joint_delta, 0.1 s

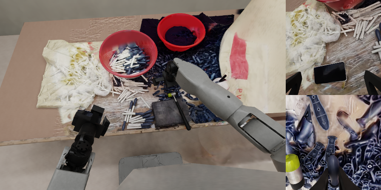R joints -26 -26 45 79 51 -23 77, 573 -140 59, 7 1 -100, 98 18 7, 15. L joints -40 26 -2 -137 -9 47 3, 358 252 238, 77 0 -63, -33 -85 -41, 89. Torso joints -300. Base. Head -6 66. Camera 165 55 841, 41 -4 -91, -10 -100 0

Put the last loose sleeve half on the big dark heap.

R500478491496491525497496 L500500500500500500500499 B500500500
